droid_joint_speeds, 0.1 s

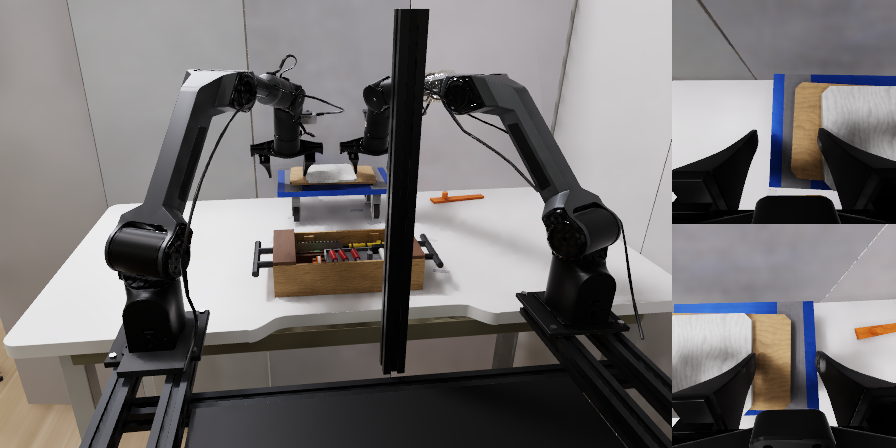R joints 28 135 -119 -19 54 36, 532 -92 112, 47 -1 -88, -1 -100 0, 75. L joints -25 133 -113 16 50 -34, 530 114 112, 47 2 -88, 2 -100 -1, 75. Camera -617 126 475, 91 -10 -40, -11 -99 0

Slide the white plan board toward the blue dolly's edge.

[0.04, -0.10, 0.19, -0.05, -0.06, 0.10, 0.24, -0.02, -0.10, 0.19, 0.03, -0.09, -0.04, 0.24]
